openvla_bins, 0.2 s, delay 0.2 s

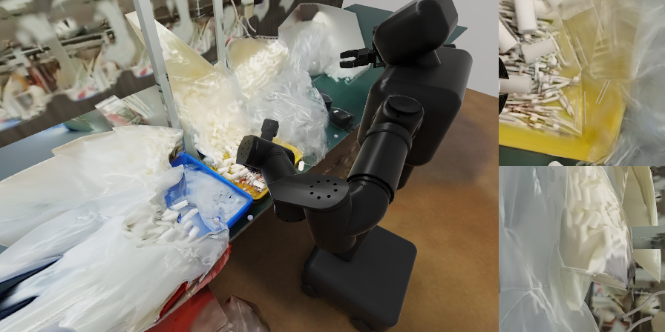R 428 -515 1252, -93 0 37, 26 -69 67, 94. L 74 -4 966, 22 13 97, 93 27 -24, 12. Camera 765, 0 -69 -72

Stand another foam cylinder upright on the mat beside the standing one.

128 128 128 128 128 128 255 149 126 130 160 109 104 19
